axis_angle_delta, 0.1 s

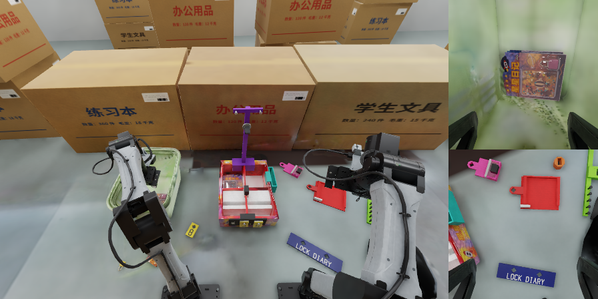R 251 -309 293, 42 -17 -89, -38 -93 0, 96. L 347 396 181, 9 13 -99, -4 -99 -13, 82. Camera -71 69 822, 68 1 -73, -1 -100 -2

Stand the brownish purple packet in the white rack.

right position: 0.0 0.0 0.0; gripper: 9.6
left position: -0.1 -0.4 -2.9; rotation: -0.89 0.42 -0.18 4.7; gripper: 8.3
